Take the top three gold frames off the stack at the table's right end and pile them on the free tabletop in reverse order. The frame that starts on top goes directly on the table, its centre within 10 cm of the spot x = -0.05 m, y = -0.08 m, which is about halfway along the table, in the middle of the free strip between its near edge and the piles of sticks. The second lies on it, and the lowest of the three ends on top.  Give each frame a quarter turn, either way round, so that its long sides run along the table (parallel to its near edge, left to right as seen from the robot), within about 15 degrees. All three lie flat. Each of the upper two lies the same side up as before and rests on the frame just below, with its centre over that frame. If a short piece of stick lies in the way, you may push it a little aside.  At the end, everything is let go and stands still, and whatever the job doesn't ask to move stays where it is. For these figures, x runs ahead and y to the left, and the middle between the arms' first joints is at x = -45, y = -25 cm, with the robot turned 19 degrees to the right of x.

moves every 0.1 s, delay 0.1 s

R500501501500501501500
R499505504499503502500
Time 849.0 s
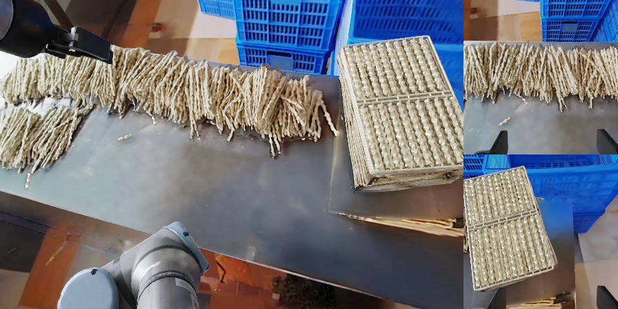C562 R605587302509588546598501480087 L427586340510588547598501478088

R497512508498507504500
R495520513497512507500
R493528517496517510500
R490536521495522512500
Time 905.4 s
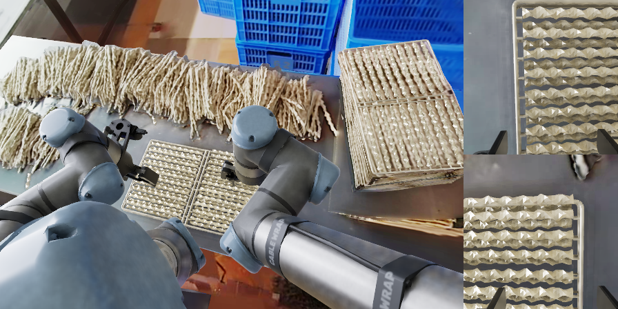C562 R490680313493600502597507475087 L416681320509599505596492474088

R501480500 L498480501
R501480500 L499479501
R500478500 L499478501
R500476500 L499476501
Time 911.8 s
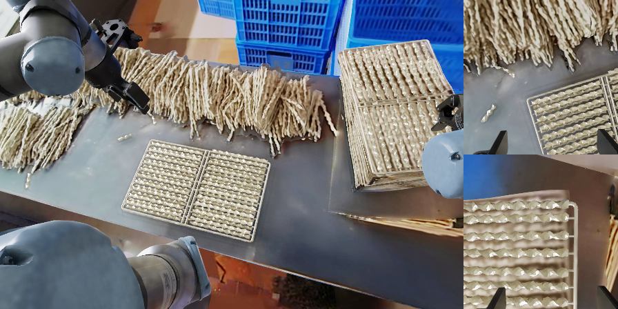C562 R591648320502600509504509401087 L424638354509600503585493448088

L571471585501521500500
L586476585501523500500
L606479590501525500500
L589485571501520500500
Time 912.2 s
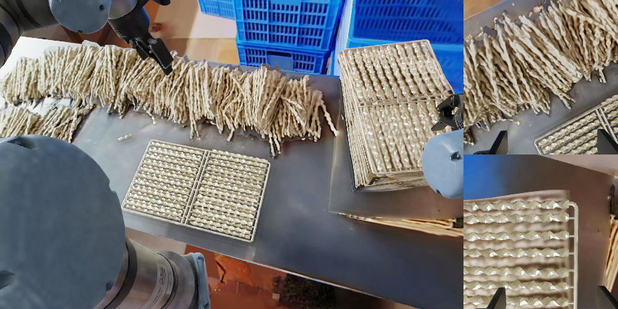C562 R591648320502600509504509401087 L440630376510600502574494433088

L605490568501522500500
L620495563500523500500
L598498548500518500500
L616502545500520500500
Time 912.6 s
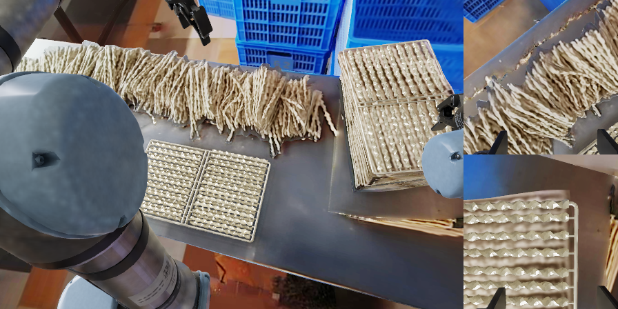C562 R591648320502600509504509401087 L465627395510600500560494420088

L630508538501522500500
L607508528501518500500
L623513522501520499500
L633518513501521499500
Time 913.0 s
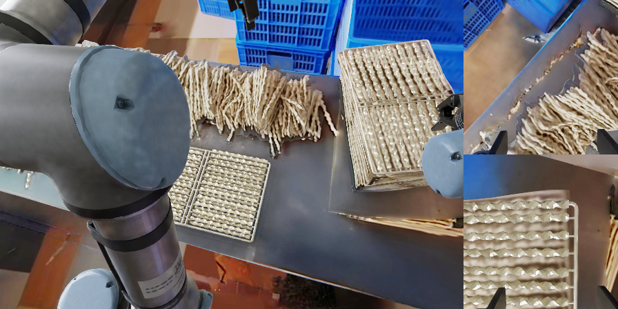C562 R591648320502600509504509401087 L492628405510600499546494411088

L607516508500516499500
L619520499500518500500
L624524490500518500500
L599520489500514500500
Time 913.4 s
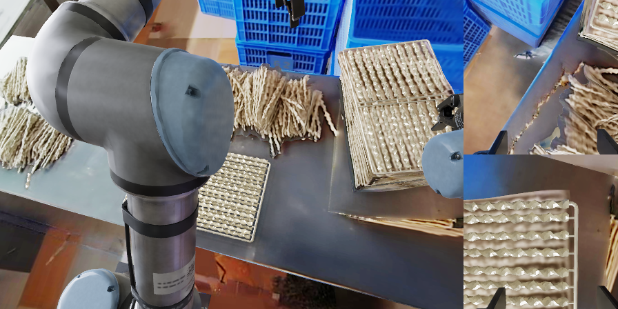C562 R591648320502600509504509401087 L520632408510599498532495405088

L605523482500515500500
L605526476500515500500
L607528469501516500500
L603529465501515499500
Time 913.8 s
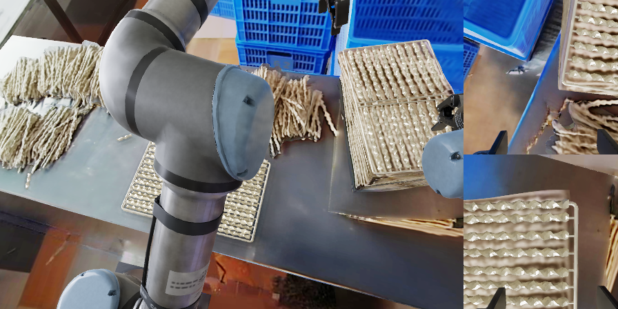C562 R591648320502600509504509401087 L546638405510599496519495402088

L591527465501514499500
L574523468500511500500
L554517475500508500500
L535511484500506500500
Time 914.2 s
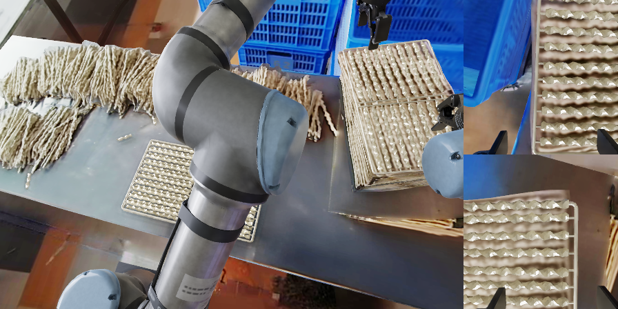C562 R591648320502600509504509401087 L569644397510599496508495400088

L520506491500503500500
L510503495
L505502498
L502501499
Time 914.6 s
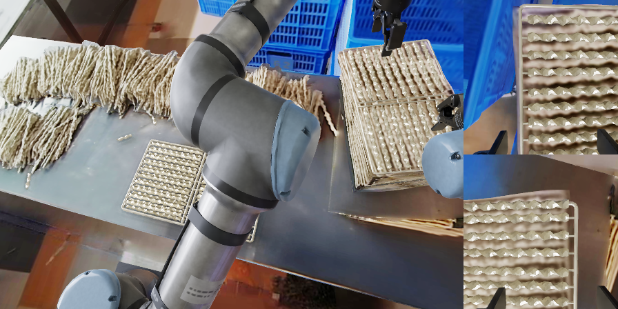C562 R591648320502600509504509401087 L576646394509599496504495400088

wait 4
R500506500 L501506501
R501512501 L501512501
R501518502 L502517501
R502522502 L501522501
